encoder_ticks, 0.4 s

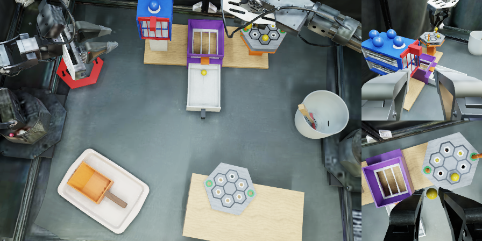R joints -29 13 -9 -21 79 75, 273 -112 197, 36 -8 -93, -19 -98 1, 17. L joints 30 -55 61 9 8 -9, 151 214 270, 49 -83 -27, -86 -51 0, 29. Camera -225 24 916, 29 2 -96, 10 -99 1
1721,2192,1946,1810,2951,2905,17,2386,1424,2747,2146,2140,1948,29

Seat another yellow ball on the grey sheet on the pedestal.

1648,2205,1961,1827,2908,2873,11,2386,1424,2747,2146,2140,1948,30
